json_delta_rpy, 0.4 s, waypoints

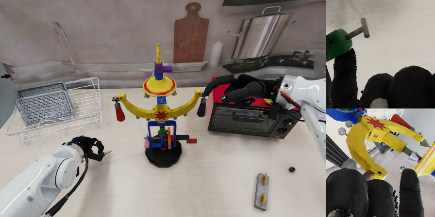R 439 -143 365, -40 92 1, -84 -37 38, 52, tips -23 -121 197, -14 -193 196, -4 -127 90, 6 -125 86, 10 -127 69. L 459 259 55, -3 -43 -90, 92 35 -19, 14, tips -18 147 187, -15 162 177, -11 134 94, -1 132 80, 10 126 67. Camera 95 -10 697, 69 2 -72, 0 -100 -3

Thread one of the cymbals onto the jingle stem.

{"right": {"position": {"x": -16.4, "y": -17.0, "z": -27.6}, "rotation": {"roll": -4.1, "pitch": -2.2, "yaw": -3.1}, "grip": 0.60, "thumb": {"thumb_x": 0.5, "thumb_y": 0.0, "thumb_z": 0.0}, "index": {"index_x": 0.6, "index_y": 0.6, "index_z": -0.2}, "middle": {"middle_x": -0.1, "middle_y": 0.0, "middle_z": -0.1}, "ring": {"ring_x": -0.1, "ring_y": 0.0, "ring_z": -0.1}}, "left": {"position": {"x": -19.1, "y": -42.9, "z": 3.9}, "rotation": {"roll": -5.1, "pitch": 2.9, "yaw": 0.2}, "grip": 0.00, "thumb": {"thumb_x": 0.0, "thumb_y": 0.1, "thumb_z": 0.0}, "ring": {"ring_x": -0.2, "ring_y": 0.1, "ring_z": -0.2}}}
